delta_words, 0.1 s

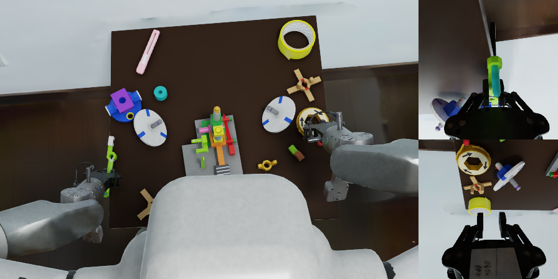R 239 1099 356, -7 87 49, -99 0 -14, 22. L -251 1270 287, 8 88 48, -99 3 10, 11. Camera 1291, 0 96 28, 100 0 0

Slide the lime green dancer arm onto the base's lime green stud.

R right 0 close 1 L right 1 up 26 away 3 tipnear 1 ccw 4 tipright 6 close 11
